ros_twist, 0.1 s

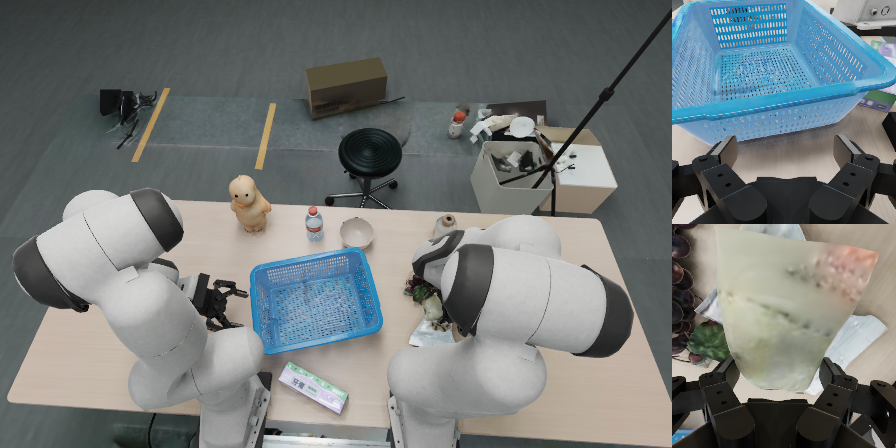R 255 -293 68, -16 22 -96, -91 -40 6, 70. L 214 260 83, 1 -84 -55, -100 -2 1, 85. Camera -158 -36 1143, 54 4 -84, 5 -100 -1

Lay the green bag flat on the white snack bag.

right_twist: {linear: {x: -0.003, y: -0.005, z: 0.000}, angular: {x: 0.00, y: 0.00, z: 0.00}}
right_gripper: {position: 0.042}
left_twist: {linear: {x: 0.000, y: 0.000, z: 0.000}, angular: {x: 0.00, y: 0.00, z: 0.00}}
left_gripper: {position: 0.085}
